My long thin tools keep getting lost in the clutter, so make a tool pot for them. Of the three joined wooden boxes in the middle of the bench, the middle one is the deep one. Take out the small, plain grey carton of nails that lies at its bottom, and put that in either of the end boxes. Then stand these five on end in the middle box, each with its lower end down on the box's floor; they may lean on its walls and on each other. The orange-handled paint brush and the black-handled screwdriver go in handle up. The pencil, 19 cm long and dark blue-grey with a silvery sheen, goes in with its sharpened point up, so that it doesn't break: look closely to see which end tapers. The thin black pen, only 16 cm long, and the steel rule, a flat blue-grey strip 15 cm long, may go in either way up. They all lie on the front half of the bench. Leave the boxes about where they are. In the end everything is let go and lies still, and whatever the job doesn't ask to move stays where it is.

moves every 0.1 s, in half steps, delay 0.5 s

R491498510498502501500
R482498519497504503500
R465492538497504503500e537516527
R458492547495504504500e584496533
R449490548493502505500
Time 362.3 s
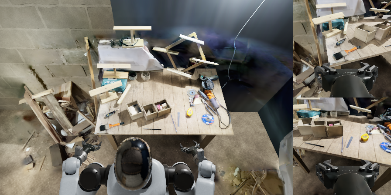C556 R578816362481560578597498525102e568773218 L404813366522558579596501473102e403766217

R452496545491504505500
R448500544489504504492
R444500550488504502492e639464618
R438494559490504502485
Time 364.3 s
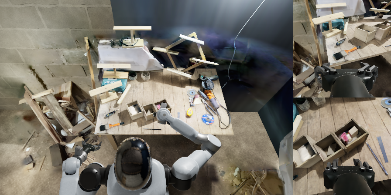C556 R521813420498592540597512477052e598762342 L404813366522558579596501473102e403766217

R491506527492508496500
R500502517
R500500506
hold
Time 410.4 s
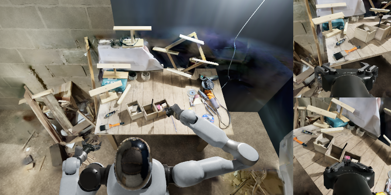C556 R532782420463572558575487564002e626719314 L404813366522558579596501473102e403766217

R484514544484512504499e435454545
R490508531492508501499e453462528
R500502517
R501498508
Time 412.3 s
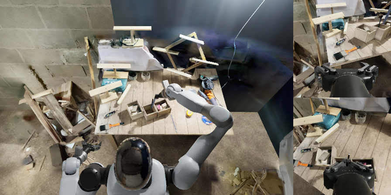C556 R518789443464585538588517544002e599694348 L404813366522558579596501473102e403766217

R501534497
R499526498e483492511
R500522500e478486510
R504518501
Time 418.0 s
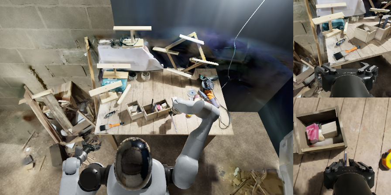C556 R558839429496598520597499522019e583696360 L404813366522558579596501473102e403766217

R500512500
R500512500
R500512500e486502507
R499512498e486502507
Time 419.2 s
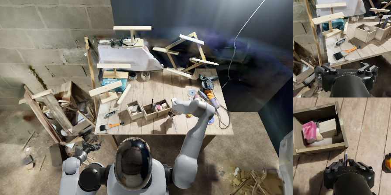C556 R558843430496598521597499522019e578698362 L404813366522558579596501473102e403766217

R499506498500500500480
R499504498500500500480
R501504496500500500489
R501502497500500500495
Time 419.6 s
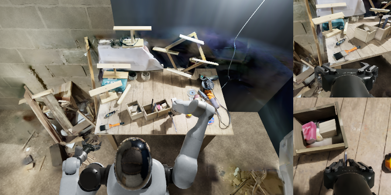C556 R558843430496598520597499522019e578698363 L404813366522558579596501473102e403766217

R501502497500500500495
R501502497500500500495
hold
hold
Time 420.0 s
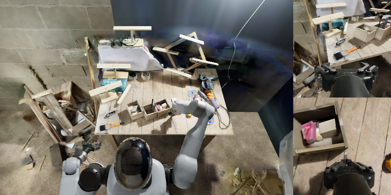C556 R558844430496598521597499522006e578698363 L404813366522558579596501473102e403766217

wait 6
R502490493
R505476490
R504440488511502500495
R503410486520506501495
R482394481529508504495
R465388487538510505495e567440420
R448398487543510508495e566464429
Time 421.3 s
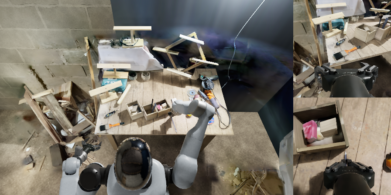C556 R558842429496598520597500523006e580694360 L404813366522558579596501473102e403766217

R438404493548512510495
R437418491548512508495
R440426494548510508495
R445438495548510508495e501526519
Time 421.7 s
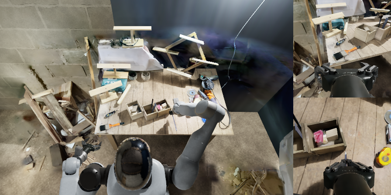C556 R557822428497591541599496516006e587683351 L404813366522558579596501473102e403766217

R449444495547512506495e489544540
R452456492545512507495
R453460494545510507495
R460470495538508505495e544634533
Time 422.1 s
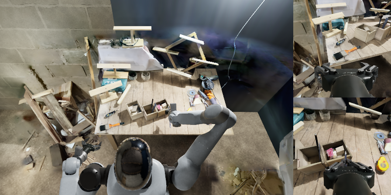C556 R546803429498569572600498505006e592681345 L404813366522558579596501473102e403766217

R475476496533512509495e548642521
R483480500529512509495
R482482502528510507495
R480480503527508505495e601784402
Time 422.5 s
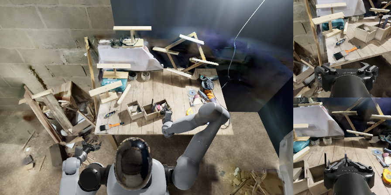C556 R536790430502538592600500498006e591691352 L404813366522558579596501473102e403766217

R515488501524518508495e565758393
R512484504531520508495e506716406
R499486503533516509495
R490498502531514508495
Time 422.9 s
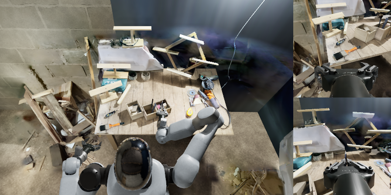C556 R527783430504514599600505496006e597721353 L404813366522558579596501473102e403766217

R487502505527512505495e447606460
R493512505518508504495
R497510503511504502495
R501502504e488526483
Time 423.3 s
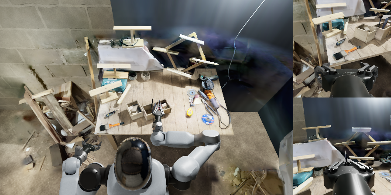C556 R526777430513491599599512488006e603762339 L404813366522558579596501473102e403766217

Re494520483
R504504501
hold
hold
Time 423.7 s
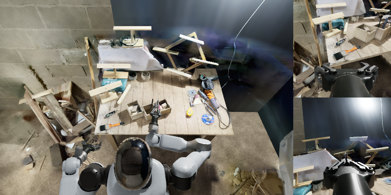C556 R524777431518476595597517486006e596779333 L404813366522558579596501473102e403766217

hold
hold
R501528502
R500558500
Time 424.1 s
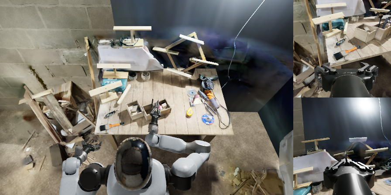C556 R524778431519476595597517485006e595781331 L404813366522558579596501473102e403766217

R500564500e478550452
R499562498e476558441
R508564497
R504558501
R501542502e476538458
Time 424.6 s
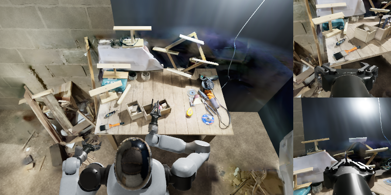C556 R524782431519475595597518485006e593783329 L404813366522558579596501473102e403766217

R499534498e474542446
R508536497
R506526500
R502518499e482522468
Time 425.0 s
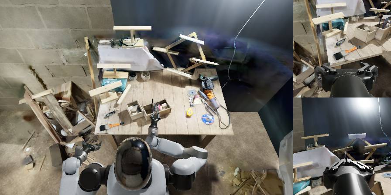C556 R524793431519475595597518485006e590791321 L404813366522558579596501473102e403766217

R499516498e479526461
R503522497
R504518499
R502514499
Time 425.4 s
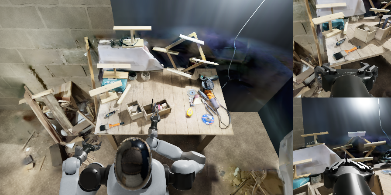C556 R524798431519475595597517485006e586797315 L404813366522558579596501473102e403766217

R500514500e483516476
R498508501498500501516e485516476
R504510499498502501516
R502502499500500500513
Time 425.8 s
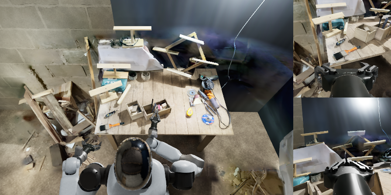C556 R524801431519475595597517485006e583800310 L404813366522558579596501473102e403766217

hold
hold
hold
hold
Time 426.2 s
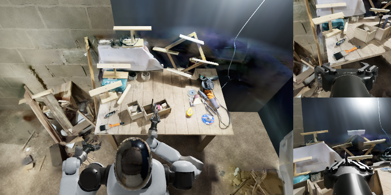C556 R524802431519475595597517485017e582801308 L404813366522558579596501473102e403766217

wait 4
R497504486 L502502512498504501500
R494506472 L505502526498508501500
R506510440494496500500 L510506556496516501494
R518512415489488500500e554488414 L512514579493522505494e368502599
R549502408482476496500e617442400 L511514600493526505482e347484630
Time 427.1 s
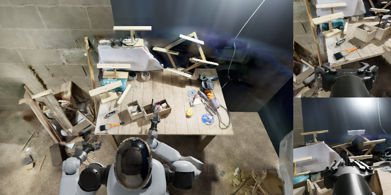C556 R524803431519476595597517485021e582801307 L404813366522558579596501473102e401767219

R574490411473468497500 L510522605491528505485
R585468431471460496500 L505524609492528507473
R578464444470456494500 L507524608489528506480e389434670
R573462454472456493500e623266470 L505522600489526506478e405406666
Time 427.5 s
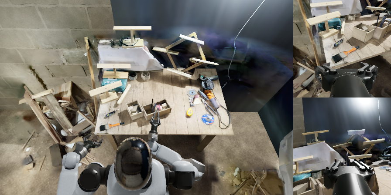C556 R525804420515479597598516489021e591796300 L407813377529560575593502462097e387768231

R566468459470456494500e581260477 L496524593492524507487
R560472466472460493500 L497526584491522505488
R556476471475464490500 L494526583492520507494e503508618
R544484480480470492500 L498526582494518506500e524546606
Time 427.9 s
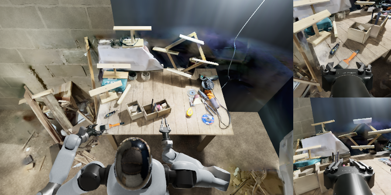C556 R540803406487502599598515513021e618768287 L412817399543565563582501443069e363762261

R538488488485476493500 L502526580492518503500
R528494494490484495500 L500538564494516502500
R522494501494492496500 L495548551496512501500
R511500500 L495544527494508502500
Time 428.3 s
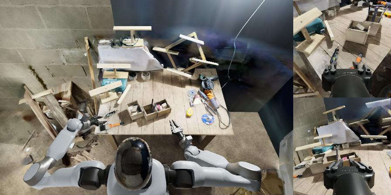C556 R551799397458523588590519539021e632727284 L413821416550570551570502428053e354754291

R507498502 L496528518496504501500
L495510510
L499506503
hold
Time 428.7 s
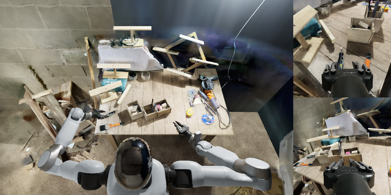C556 R556797395447532579585521548021e631710283 L415828429555573541560501420053e359762308

hold
hold
hold
hold
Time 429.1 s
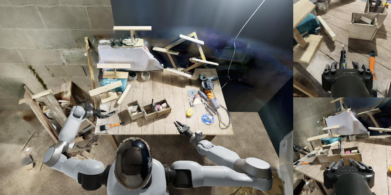C556 R556797395447533579585520549021e631709283 L414831431555574539558500419053e362765313

L499516504
L499530509500502500500
L501534508
L498522507500502500500
L497516503
L496516501
L498516501
L500516500
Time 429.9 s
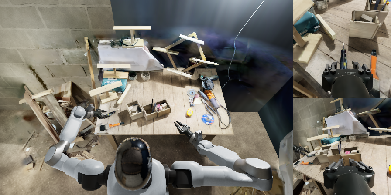C556 R557797395448533579585520548021e631709283 L415836432555574538557500418053e364766314

L498516501
L497516499
L497516499
L499512498498498501460
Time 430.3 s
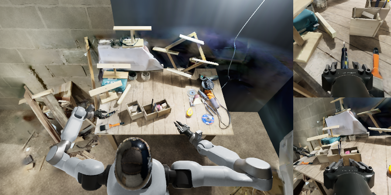C556 R557797395448533579585520548021e631709283 L415838433556574538556500417053e365767316

L499506498498498501460
L499502498500500500470
L499502498500500500489
L499502498500500500490
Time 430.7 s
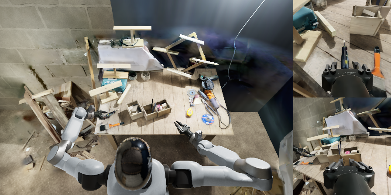C556 R557797395448533579585520548021e631709283 L415841433556574538556500417053e366768316

L499502498500500500490
hold
hold
hold
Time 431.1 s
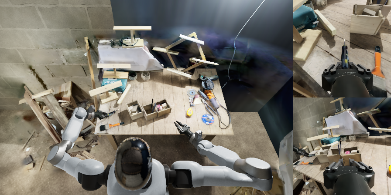C556 R557797395448533579585520548021e631709283 L415841433556574538557500418023e366768316

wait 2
L499488498501502502490
L499474498
L503438503505512513490
L509406507510520522490
L524380513517530528490
L532386507517536534490
L543384508516538539490
L548384508516538539490
